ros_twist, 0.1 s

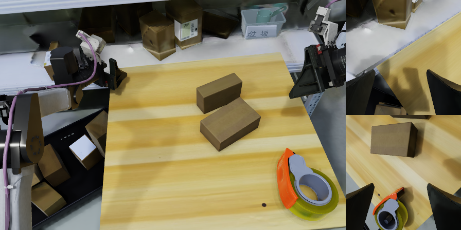R 462 -258 263, 24 71 -66, 58 -65 -49, 87. L 657 263 143, 83 -50 -25, -51 -86 1, 85. Camera -2 -3 794, 59 8 -81, 5 -100 -6

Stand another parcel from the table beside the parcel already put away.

right_twist: {linear: {x: 0.000, y: 0.000, z: 0.000}, angular: {x: 0.00, y: 0.00, z: 0.00}}
right_gripper: {position: 0.087}
left_twist: {linear: {x: -0.053, y: -0.116, z: 0.018}, angular: {x: 0.02, y: 0.07, z: -0.30}}
left_gripper: {position: 0.087}
